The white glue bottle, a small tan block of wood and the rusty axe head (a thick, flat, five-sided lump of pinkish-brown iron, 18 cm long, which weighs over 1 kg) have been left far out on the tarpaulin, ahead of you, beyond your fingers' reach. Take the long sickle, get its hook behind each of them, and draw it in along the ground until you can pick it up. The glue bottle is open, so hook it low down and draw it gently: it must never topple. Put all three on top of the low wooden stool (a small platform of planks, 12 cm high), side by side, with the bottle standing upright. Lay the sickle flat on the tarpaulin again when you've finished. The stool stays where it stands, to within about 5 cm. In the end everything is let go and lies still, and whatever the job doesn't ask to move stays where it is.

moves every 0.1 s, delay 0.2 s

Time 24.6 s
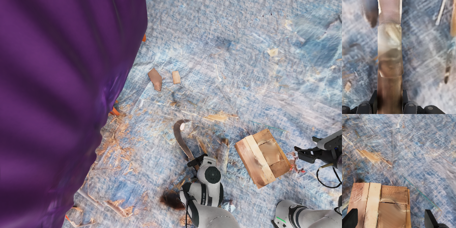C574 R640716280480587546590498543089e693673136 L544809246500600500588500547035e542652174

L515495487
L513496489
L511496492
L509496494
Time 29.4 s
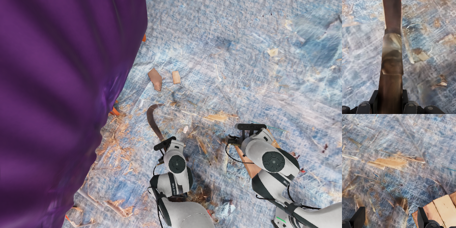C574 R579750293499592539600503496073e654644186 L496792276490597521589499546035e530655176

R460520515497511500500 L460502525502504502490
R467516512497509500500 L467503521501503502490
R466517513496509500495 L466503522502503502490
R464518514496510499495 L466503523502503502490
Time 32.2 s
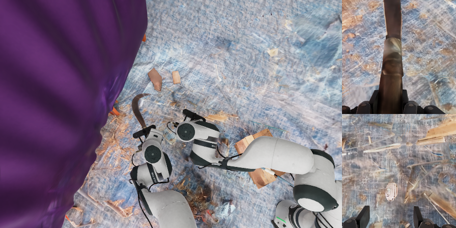C574 R522780307510597522588502453063e620679244 L470790294487594530591499542035e518665184

R497503503501502498500 L501499498
R499502503501502498500 L501499498
R500501503501502497500 L501499498
R500501502501502497500 L501499498
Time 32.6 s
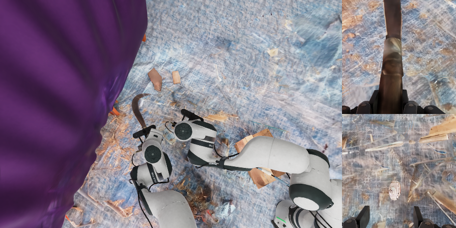C574 R520781307510597522588502452063e618681244 L470790294487594530591499542035e518665184

L501499498
L501499498
hold
hold
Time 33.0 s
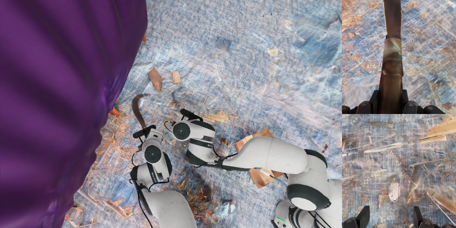C574 R520781308512597522587500450063e617682244 L470789294487594530591499542035e518665184

hold
hold
hold
hold
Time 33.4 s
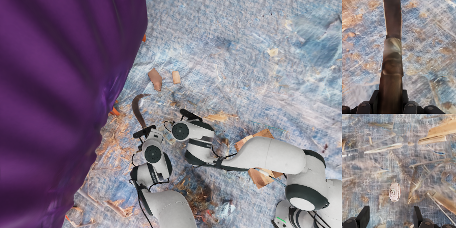C574 R520782308513597523587500450063e617683244 L470789293487594530591499542035e518665184

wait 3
R502509501
R503518504
R505532507500499500500
R504542510
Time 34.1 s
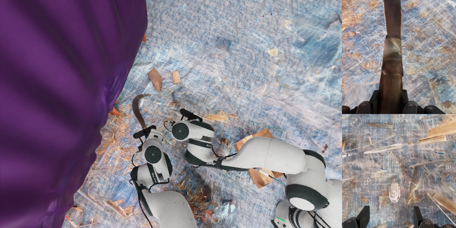C574 R521782308513597523587500450063e616683244 L470789293487595530591499542035e519664184

R500535508500498502500
R498534507500498503500
R497530507501498503500
R497526507501498503500
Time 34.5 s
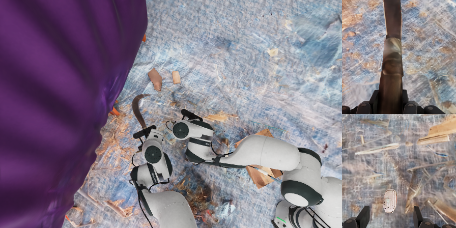C574 R523792311515596522587498450063e616687246 L470789293487595530591499542035e519664184

R497523506501498503500
R496519505501498503500
R496517505501499503500
R495511504501499503500
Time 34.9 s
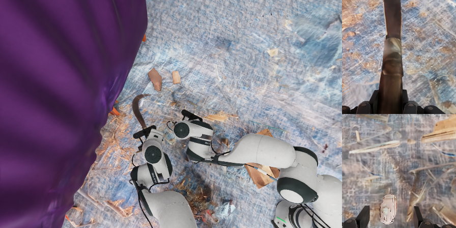C574 R524800312515596522587498451063e615691248 L470789293487595530591499542035e519664184

R494507503501499503500
R493503502501499503460
R493502502501499503460
R493501502501499503460
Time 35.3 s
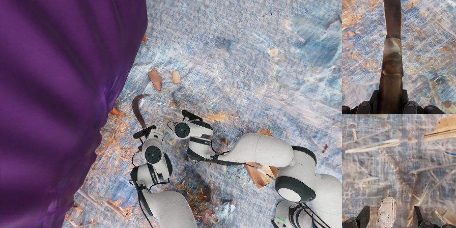C574 R525803313515597522587498451061e615692248 L470789293487595530591499542035e519664184

R495502501501499502460
R497502500500499501460
R499502500500500500470
R500501499500500500478
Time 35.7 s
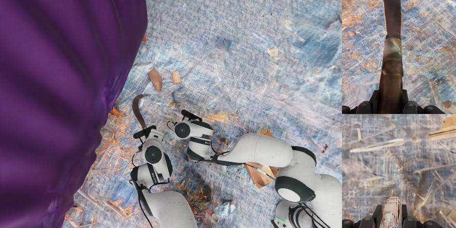C574 R523803314512597523587500451027e614692248 L470789293487594530591500542035e519664184

R500501499500500500479
R500501499500500500479
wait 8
R501492499 L496499510501500501490
R501483499 L492497520503500501490
R506470496499502500490 L488496533504500502490
R512456492499503500490 L484496544505500503490
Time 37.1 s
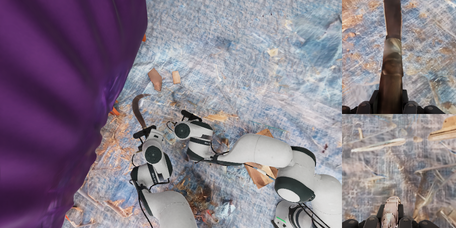C574 R523803314512597523588501452021e614692248 L470789294486594531591500542035e519665184

R515452489499504500490 L484498544505500502490
R524448483499505499490 L484499546505500502490
R531448479498507498490 L483500545505500502490
R537448476497508497490 L482500546505500503490
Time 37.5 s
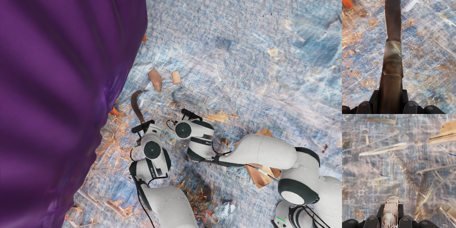C574 R522796314510596524587504451021e616688246 L467786303484592535591500542035e518668187

R533459479497506496490 L486502535504500502490
R536462475497507496490 L485501535504500502490
R539464470497508497490 L484501537505500502490
R543463466497510497490 L482499542506500503490
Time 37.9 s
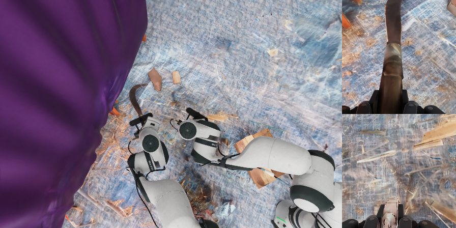C574 R527784311511596524584504446021e620678242 L463785313482590539591500542035e516674192

R548463463497511497490 L481499545506500503490
R552465461497512497490 L481499547506500503490
R554468459497513497490 L481499547507500504490
R544475467498509497490 L484502535505500503490
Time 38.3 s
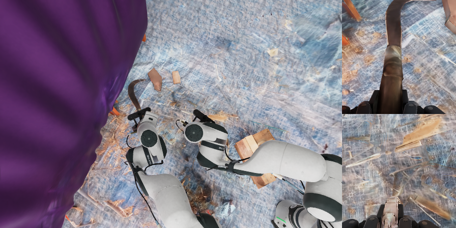C574 R534777305513597522579504438021e625669238 L460783323481588544591499541035e515679196

R544477467498509497490 L484502535505500503490
R544478465498511498490 L483501537506500503490
R545478463498511498490 L481500539506500503490
R539480469499509498490 L484501533505500503490
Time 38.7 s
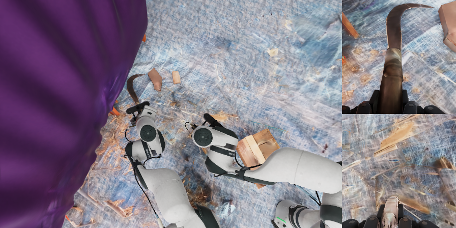C574 R545771298516597520572502430021e631661231 L457782333479584549591499541035e514687200

R536481471499508499490 L489502528504501502490
R532484473499507499490 L494503523503501502490
R529486475499506499490 L497503520503501502490
R525487478499505500490 L498503517
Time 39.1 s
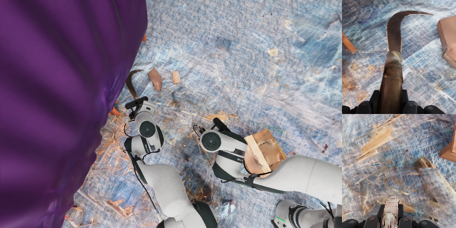C574 R554768291519597518564501423021e637654224 L454781342477581554591499541035e513694204

R521489480499504500490 L498503514
R518489482499504500490 L497503512501501501490
R516490484499503500490 L496503510
R515490484499503500490 L495504509501501501490
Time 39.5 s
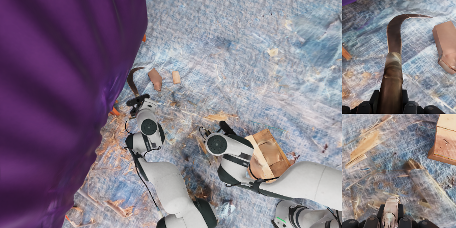C574 R559766288520596517561501421021e639652220 L456781346477580556592499540035e513697206

R514491485 L496504508
R514491485499503500490 L496504508
R511491487 L496504506
R509492489 L496504504
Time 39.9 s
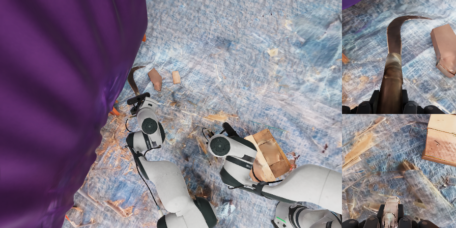C574 R562766286521596516558501419021e641650217 L456780348477579557592499539035e514699206

R507492490 L495505502
R506493491 L495505501
R505493492 L495505501
R505493492 L495505501
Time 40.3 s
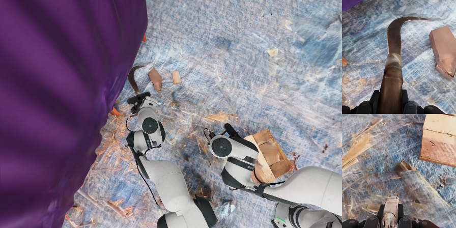C574 R563765285521596516557501418021e642650216 L457780349477579557592499539035e514700207

R504493493 L495505500
R504495495 L496505499
R503497496 L497504498
R503499498 L497502497
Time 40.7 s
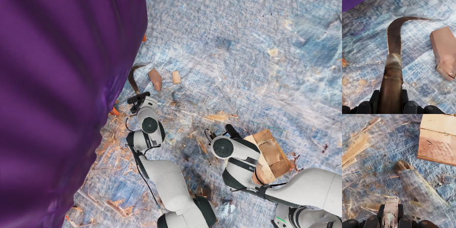C574 R564764283520597515557501418021e643649215 L456781350476578558592499539035e514701207

L498502497
L498501497
L499501498
hold
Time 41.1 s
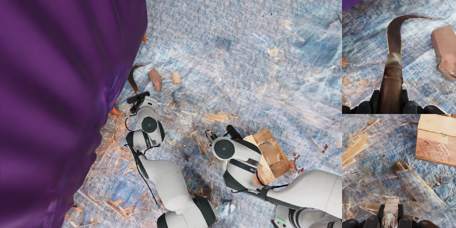C574 R564763283521597516557501418021e643648213 L455781349476579557592500539035e513702207

hold
hold
hold
hold
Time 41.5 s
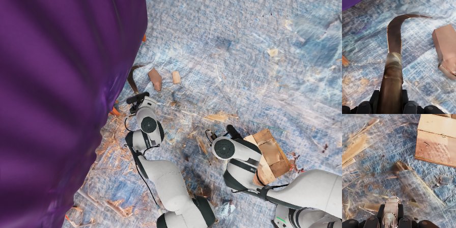C574 R565763283521597515557501418021e643648213 L455782349476579557592500539035e513702207

R498499501
R498499501
R498499501
R498500501
R510498492500503500490 L511499503500501500490
R522497482500507500490 L521499506500502500490
R534495475500510500490 L529499508500503500490
R532495480502509500490 L524500506
R537495478503510500490 L525500506500503500490
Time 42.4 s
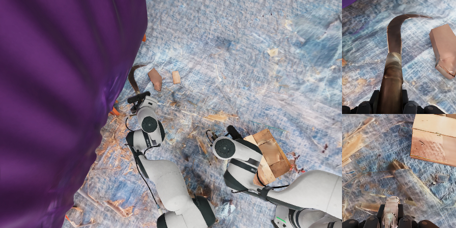C574 R566763280521597512555499416021e644648212 L457782350477579557593499538035e514702207

R541496476503511500490 L525499505
R546498472503512500490 L527499505499503500490
R538498480504510500490 L522499503
R539498480504510500490 L518499496
